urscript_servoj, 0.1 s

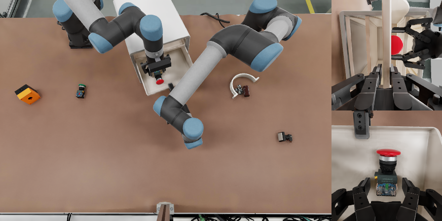R joints -138 -70 94 -114 -90 22, 357 -26 180, -1 0 -100, 34 -94 0, 57. L joints -221 -23 38 -13 -151 90, 434 44 157, -94 -34 2, 3 -3 100, 14. Camera 834 32 938, -34 -2 -94, 0 100 -2
servoj([-2.4105, -1.2211, 1.6490, -1.9952, -1.5710, 0.3885]) # right
rq_move(83) # right
servoj([-3.8546, -0.3933, 0.6662, -0.2330, -2.6295, 1.5715]) # left
rq_move(214) # left

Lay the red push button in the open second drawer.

servoj([-2.4105, -1.2340, 1.6286, -1.9615, -1.5710, 0.3885]) # right
rq_move(52) # right
rq_move(255) # left
